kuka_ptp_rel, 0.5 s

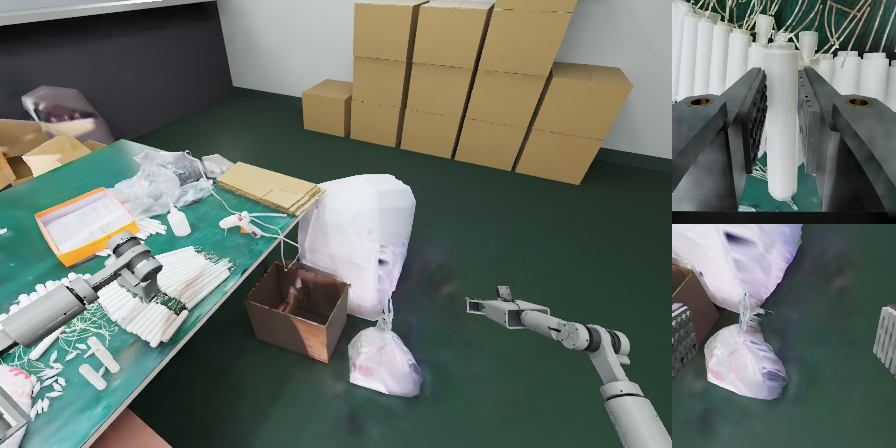R joints -97 96 111 -99 26 46 -12, 611 -412 26, 75 4 -67, 3 -100 -2, 81. L joints 53 81 -66 -74 -8 93 -13, 596 515 71, 31 37 -87, -31 -83 -47, 16. Torso joints 180. Base. Camera 57 1 755, 77 0 -63, -1 -100 0

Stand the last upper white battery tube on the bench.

L: PTP_REL {A1 18.21, A2 3.17, A3 2.44, A4 -28.32, A5 20.46, A6 0.43, A7 -16.48}
L: GRIP(11.6)
